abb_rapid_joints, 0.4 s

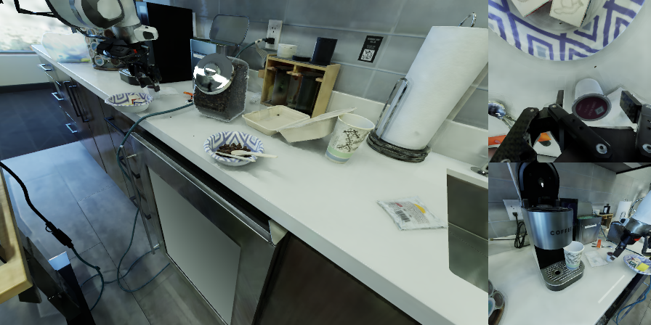R joints 7 14 7 -131 -6 159 3, 575 149 42, 24 6 -97, -26 97 -1, 74. Camera 207 -673 282, 64 52 -56, 67 -73 10
MoveAbsJ [6.5,14.1,7.4,-131.0,-6.2,159.1,3.4], vmax, fine, tool0;
g_MoveTo 74.2;

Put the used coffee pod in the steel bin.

MoveAbsJ [6.7,16.2,7.2,-129.1,-6.6,159.7,3.9], vmax, fine, tool0;
g_MoveTo 73.7;
